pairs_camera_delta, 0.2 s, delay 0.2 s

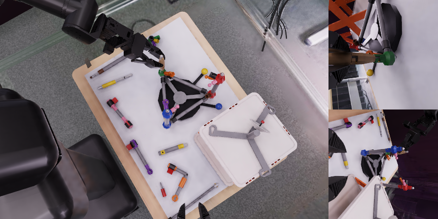R 80 283 784, -3 -74 67, 100 -4 1, 39. L -14 -180 1023, 75 34 57, 24 -94 24, 22. Camera 1102, 0 -25 -97

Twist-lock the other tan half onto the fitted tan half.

R: position x=+0 y=+0 z=+0 grip=+1 | L: position x=+0 y=+0 z=+0 rotation rx=+0.0 ry=+0.0 rz=+0.1 grip=-1
